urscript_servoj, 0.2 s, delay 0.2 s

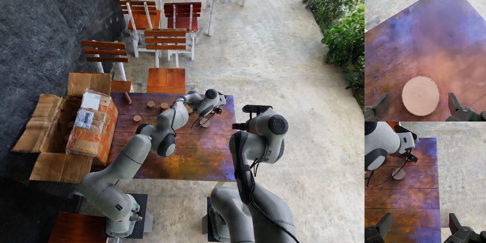R joints -6 -63 -6 -163 -1 126 -9, 350 -345 385, 46 -1 -89, 0 -100 1, 88. L joints -33 72 -12 -49 20 139 -15, 693 -243 18, 30 -17 -94, -53 -85 -2, 88. Camera -149 -35 1277, 50 1 -86, 4 -100 1
servoj([-0.1017, -1.0982, -0.1023, -2.8381, -0.0253, 2.2000, -0.1611]) # right
rq_move(0) # right
servoj([-0.5684, 1.2640, -0.2018, -0.8586, 0.3553, 2.4334, -0.2653]) # left
rq_move(0) # left

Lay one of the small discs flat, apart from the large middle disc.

servoj([-0.5709, 1.2910, -0.2050, -0.8169, 0.3269, 2.4242, -0.2456]) # left
